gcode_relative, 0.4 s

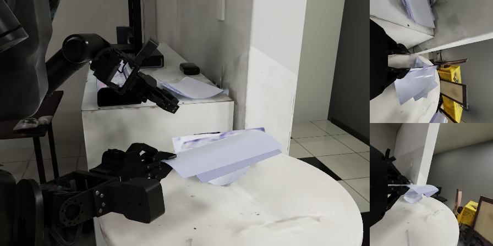R 264 -197 185, 81 58 -6, 7 -21 -98, 4. L 363 220 149, 81 -14 -57, -21 -98 -6, 37. Camera 164 -751 462, 22 91 -35, 97 -23 0

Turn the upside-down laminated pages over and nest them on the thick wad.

T1 G91 G1 X33.9 Y38.6 Z26.2 A-11.7 B-10.4 C3.0 S0.0
T2 G91 G1 X11.7 Y-9.6 Z-1.1 A9.4 B-1.9 C-8.1 S36.1
